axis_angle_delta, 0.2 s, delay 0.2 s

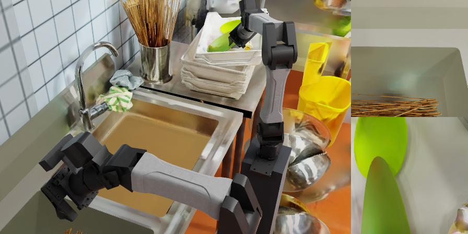R 272 -677 444, 36 -64 -67, -82 13 -56, 9. L 338 311 497, 76 1 -65, 2 -100 0, 72. Camera -166 816 1287, 33 -71 -62, -91 -42 0

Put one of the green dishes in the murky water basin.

right position: -0.2 0.5 1.9; rotation: 0.90 0.12 0.41 0.8; gripper: 0.0
left position: 0.0 0.0 0.0; rotation: -0.06 0.97 0.24 0.1; gripper: 7.3
